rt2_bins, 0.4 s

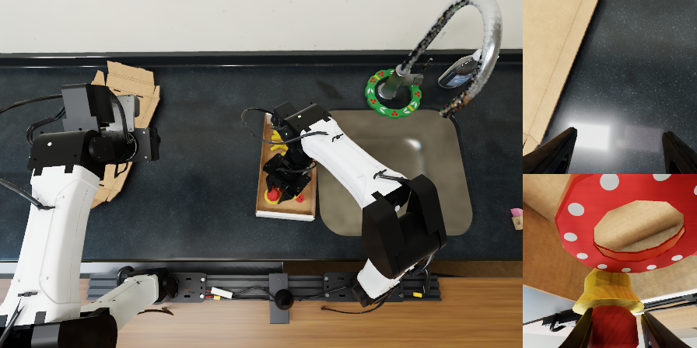R 226 -24 93, -43 37 -82, -64 -77 -1, 30. L 326 273 192, 42 0 -91, 0 -100 0, 61. Camera 90 1 780, 26 1 -96, 0 -100 -1

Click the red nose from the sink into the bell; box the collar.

0 127 128 112 128 128 128 194 128 128 128 128 128 128 94
